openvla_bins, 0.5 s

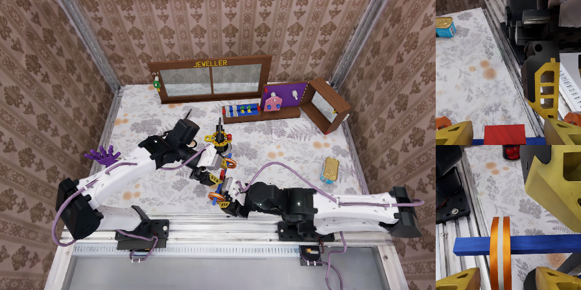R 20 172 771, -80 2 59, 32 -82 47, 36. L 12 94 770, 84 47 26, -32 83 -46, 46. Camera 947, -4 -50 -86

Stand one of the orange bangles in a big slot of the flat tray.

128 128 128 128 131 128 0 128 128 128 128 128 128 4
